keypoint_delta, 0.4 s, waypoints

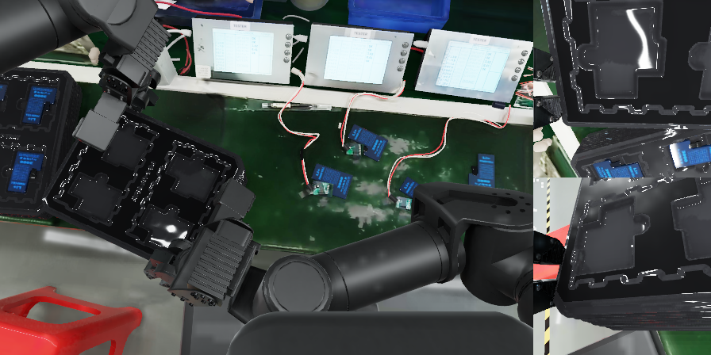R -167 735 12, -50 87 -4, 77 42 -48, 17. L -254 740 315, -36 93 11, -85 -37 38, 16. Camera 844, 0 97 23, 100 0 0

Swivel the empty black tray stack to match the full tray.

R511501516509505510504502518 L484503494500502487502500490
